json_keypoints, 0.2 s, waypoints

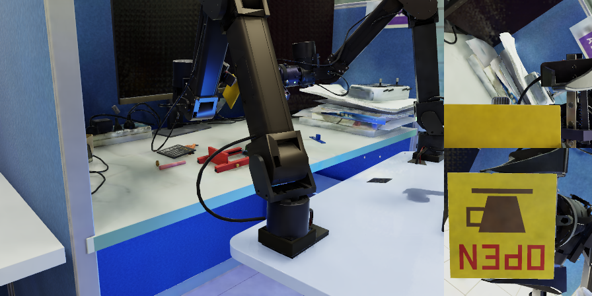R 371 -7 195, 40 91 -8, -81 32 -49, 85. L 407 37 169, 25 -97 5, -53 -9 84, 67. Camera -294 702 267, 71 -65 -26, -68 -74 0
{"right": {"points": [322.7, -116.1, 204.3, 414.0, -23.6, 220.8, 328.5, 10.1, 169.6]}, "left": {"points": [376.3, 152.9, 163.4, 384.0, 32.9, 206.0, 429.7, 41.1, 133.0]}}

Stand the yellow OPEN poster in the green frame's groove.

{"right": {"points": [326.5, -105.6, 202.2, 419.3, -14.1, 216.2, 333.8, 19.8, 164.8]}, "left": {"points": [376.8, 153.3, 164.7, 395.1, 35.1, 189.3, 419.0, 39.6, 150.6]}}
